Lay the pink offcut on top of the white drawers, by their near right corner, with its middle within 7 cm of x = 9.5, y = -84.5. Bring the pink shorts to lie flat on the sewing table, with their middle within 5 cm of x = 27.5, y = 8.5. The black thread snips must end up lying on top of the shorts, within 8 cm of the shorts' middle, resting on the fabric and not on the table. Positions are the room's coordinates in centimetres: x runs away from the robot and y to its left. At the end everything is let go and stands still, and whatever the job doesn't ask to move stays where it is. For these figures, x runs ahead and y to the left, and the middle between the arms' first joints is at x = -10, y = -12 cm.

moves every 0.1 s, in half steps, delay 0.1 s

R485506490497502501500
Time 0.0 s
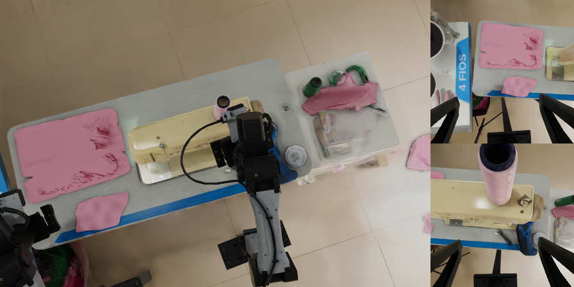C580 R522791303481588544593502536098 L395790254483587547593498536098

R470512478494506504500
R448522463489510507494
R439522453486516508494
R438522449486520510493
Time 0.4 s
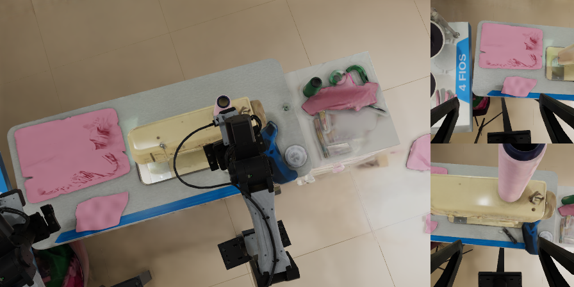C580 R515794299480590540593504537094 L395790254483587547593498536098

R440522449486524510500
R444526449484526509494
R444524451486528510500
R443524453486528510494
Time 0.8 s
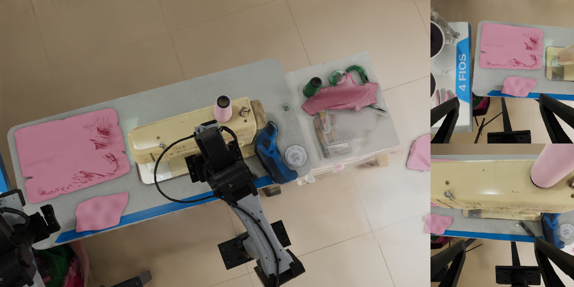C580 R503798291478592533594511533087 L395790254483587547593498536098

R443524453486530510500
R440524454485530511494
R440526456485530511500
R439528458484528509494
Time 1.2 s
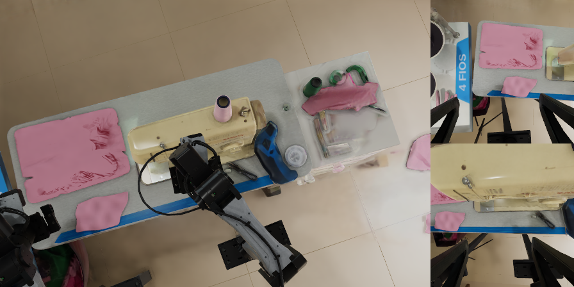C580 R492803282476593527595517525080 L395790254483587547593498536098

R438530459482528508500
R436532461483528506494
R436534459483528506500
R436534461485528505494
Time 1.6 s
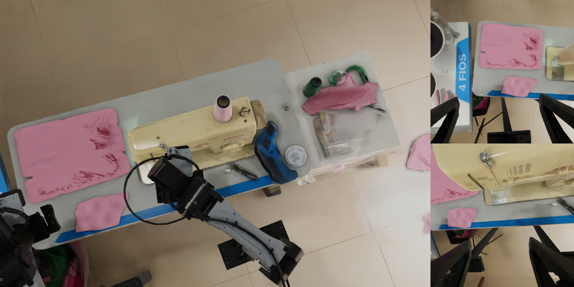C580 R480808273474594520596524514072 L395790254483587547593498536098

R435536463487528506500
R436540467489526502494
R435544469491526501500
R435546473493526497494
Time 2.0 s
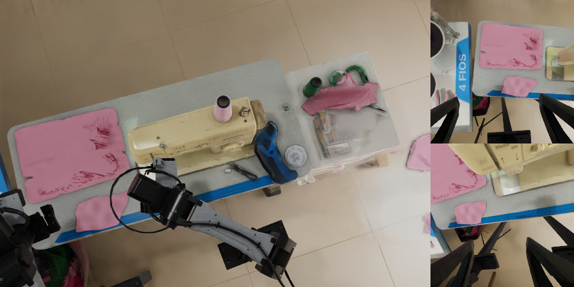C580 R470812267473595516596526506066 L395790254483587547593498536098

R435550475495526496500
R437552480498526493494
R438552483501526492500
R438550489505524491495
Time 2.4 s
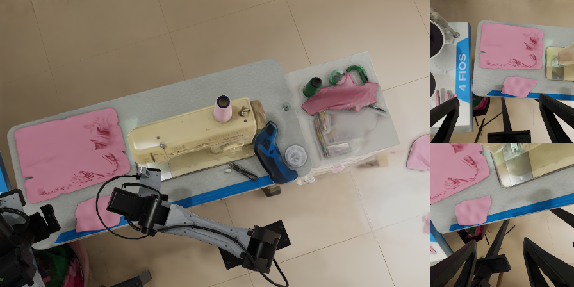C580 R460821261478596514597523497060 L395790254483587547593498536098

R436548493508524490500
R436548499511522489494
R440550501512522485500
R445554505513522482494
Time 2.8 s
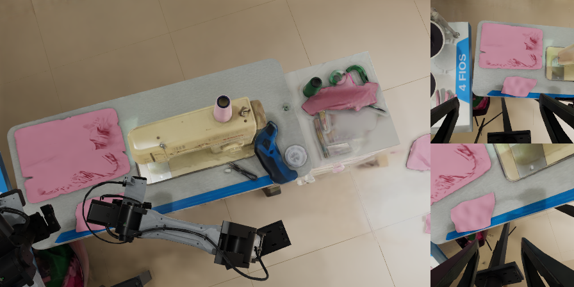C580 R449831258485597517598517489053 L395790254483587547593498536098

R450554507516520480500
R471538508514516486500
R484534509513514483500
R489526511513512483500
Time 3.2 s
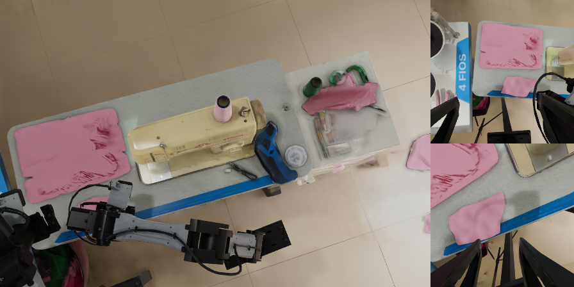C580 R439841257493597521598511483049 L395790254483587547593498536098

R483528511513512482500
R493530506512510479500
R502526505510508478495
R509518505509506482495
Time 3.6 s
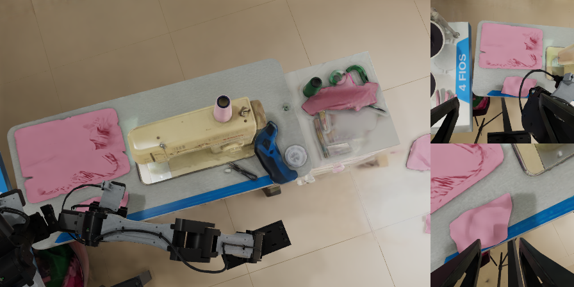C580 R434845258498597525598508480048 L395790254483587547593498536098

R511514506508506484500
R511514506508506484500
R509514505509506482500
R507516503509504482500
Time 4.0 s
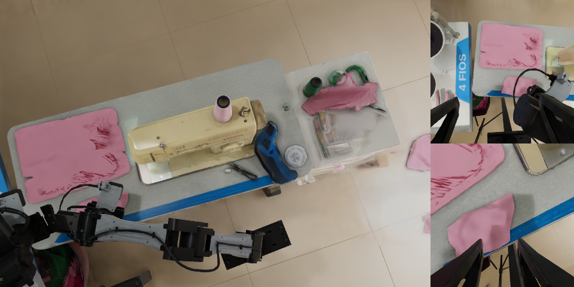C580 R432848258501596526597505477045 L395790254483587547593498536098

R512514502508504484500
R518508503508502486500
R520504503508502486500
R520502503507502488500
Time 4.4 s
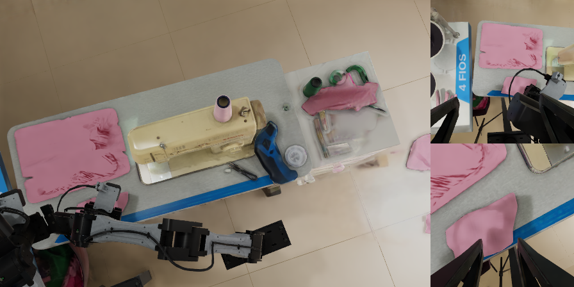C580 R431850258503596527597503477045 L395790254483587547593498536098

R520502503507502488500
R518502503505502487500
R518502503505502487500
R516502502504502489500
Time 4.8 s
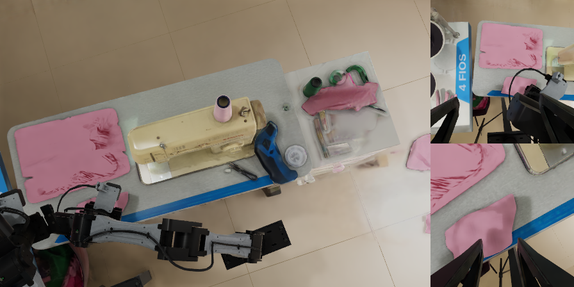C580 R432849259505596528597502476045 L395790254483587547593498536098

R515502501503500493500
R510500502
R504500501
hold
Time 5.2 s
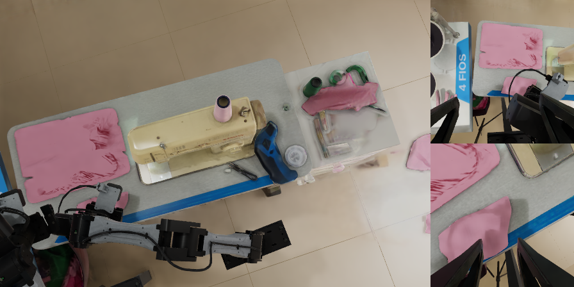C580 R433850259509595530597499476045 L395790254483587547593498536098

hold
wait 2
R507516503
R514532508
R519548512
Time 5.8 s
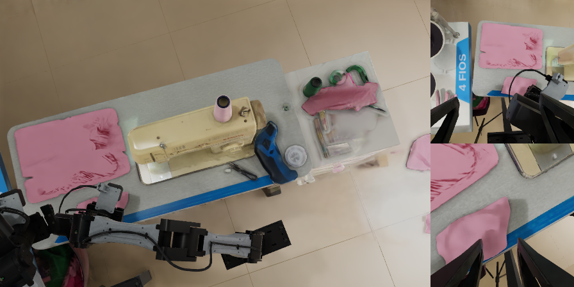C580 R436853259512595530597495476045 L395790254483587547593498536098

R513546518502500507500
R500530517501500513500
R489512517503500516500
R479500516502500518500
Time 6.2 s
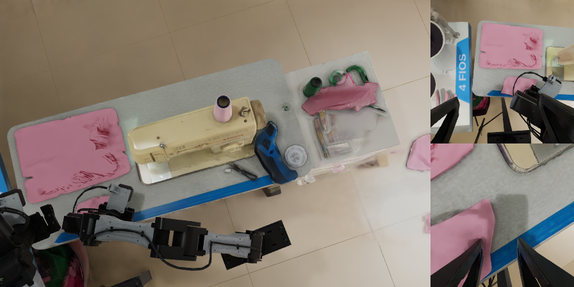C580 R441863259516594529597492476045 L395790254483587547593498536098

R481500512503500516500
R483508511501500513500
R486514508500500511500
R486512508499500508460
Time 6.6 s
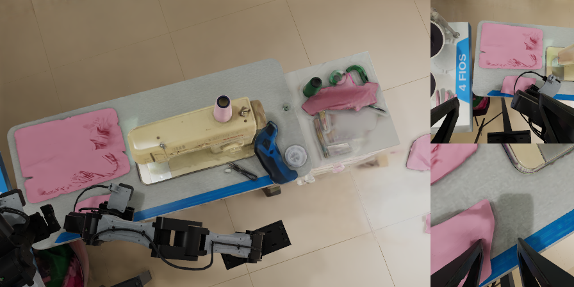C580 R439864260512594530597495476045 L395790254483587547593498536098

R489512507499500508460
R499510504497500503475
R501514498495498502492
R501510498496498500492
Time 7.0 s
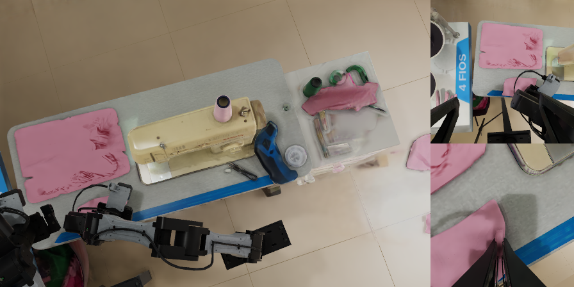C580 R438864261509594532597499475008 L395790254483587547593498536098

R503510499496498500492
R501486498
R501464496
R503434497
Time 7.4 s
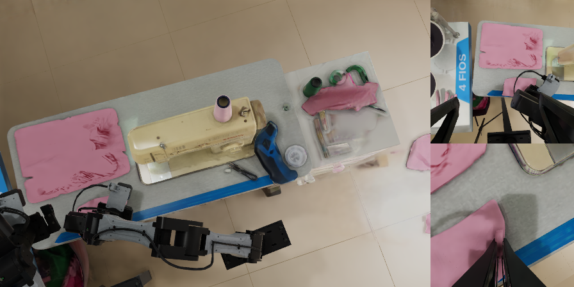C580 R438864261509594532597499476008 L395790254483587547593498536098

R504408495495500502492
R503386497495500507492
R505372498496500511492
R513370499494500515492
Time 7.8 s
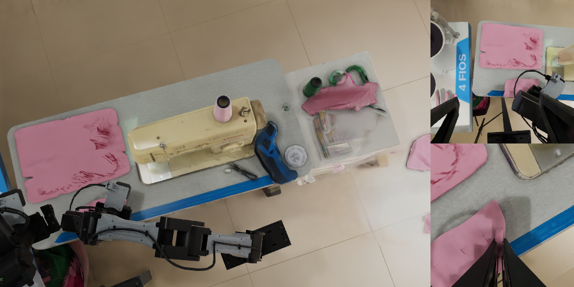C580 R438856261510595530597498476008 L395790254483587547593498536098

R520374499494500515492
R525380501494498517492
R525382501493498519492
R529384502493498525492
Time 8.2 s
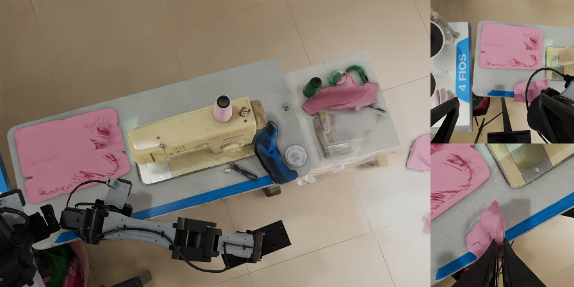C580 R441839261503596528597504476008 L395790254483587547593498536098

R531384503491498529492
R529394502491496529492
R530410499493496525492
R521444495494496515492
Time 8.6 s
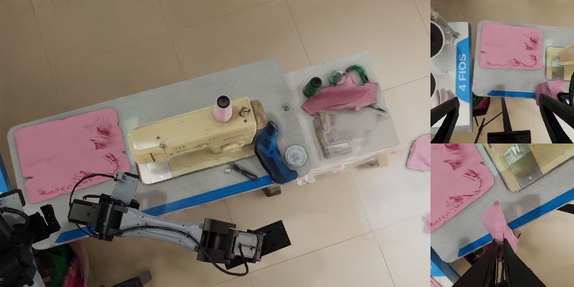C580 R446823263490596526595517475008 L395790254483587547593498536098

R512470492495496509492
R503482493496496505492
R502486494496498505492
R501484496
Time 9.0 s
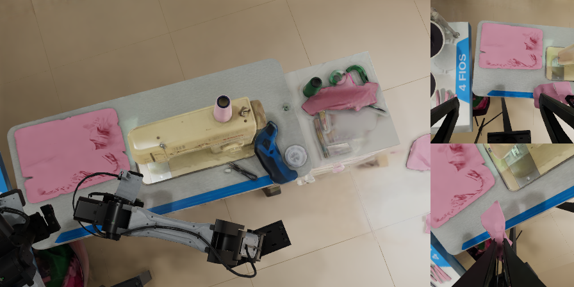C580 R447822262488596524596517476008 L395790254483587547593498536098

R501484498
R501484498
R501484498
R500484500
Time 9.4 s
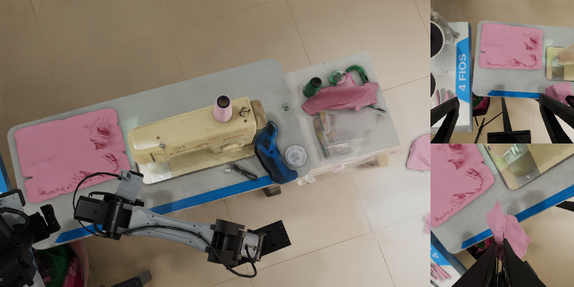C580 R447821262488597523596518476008 L395790254483587547593498536098

R498490499
R497496501
R496498500
R496498500
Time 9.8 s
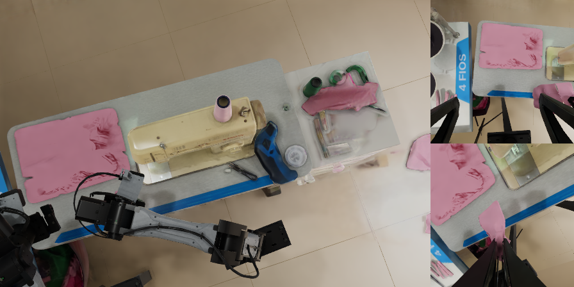C580 R448820262487597523595519476008 L395790254483587547593498536098

R497498501
R497498501
hold
hold
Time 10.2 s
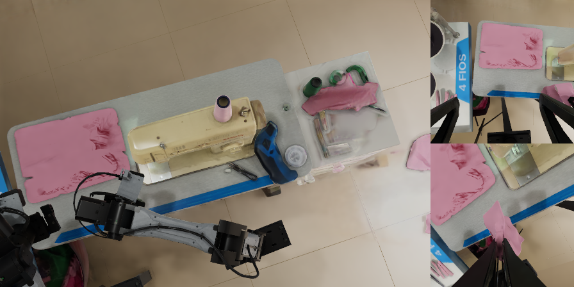C580 R447820262486596523595519476008 L395790254483587547593498536098

hold
hold
hold
R525494512502498505492
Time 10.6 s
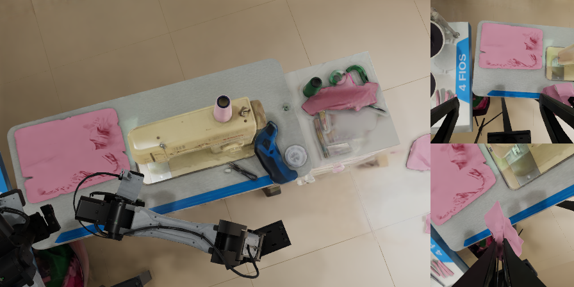C580 R447820262486596523595519476008 L395790254483587547593498536098

R552488522502498507492
R567486526503498510492
R573482528502496511492
R572490525502494511492
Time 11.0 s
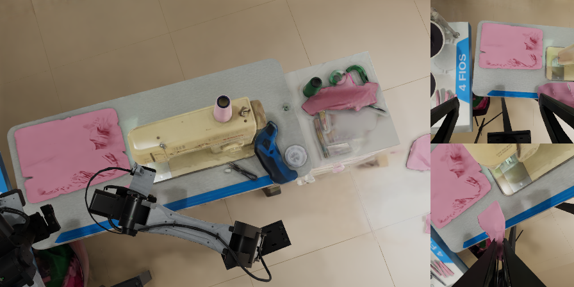C580 R456817266483596524594523475008 L395790254483587547593498536098

R572498525501492509492
R572498525502492507492
R570498524502492505492
R570498524502490505492
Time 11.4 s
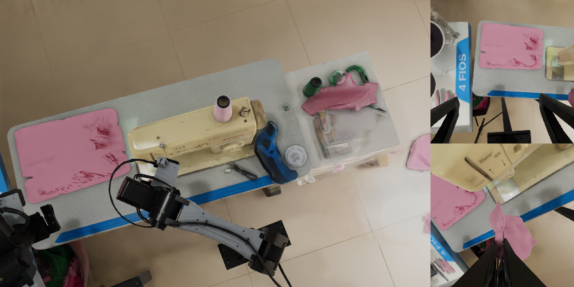C580 R469814271478594525593528475008 L395790254483587547593498536098

R572500523502492501492
R575502522501492498492
R574504519501490496492
R579510517498490493492
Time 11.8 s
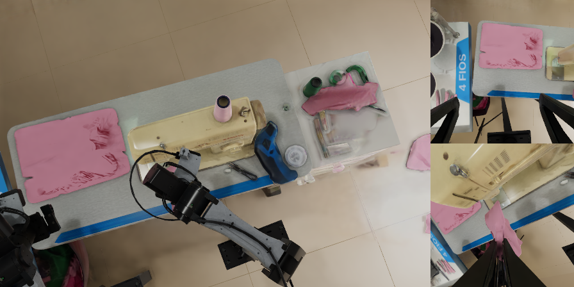C580 R482811276475593528591532475008 L395790254483587547593498536098

R582510514500490489492
R580510513500492489492
R580512513499492487492
R582512514499492485492
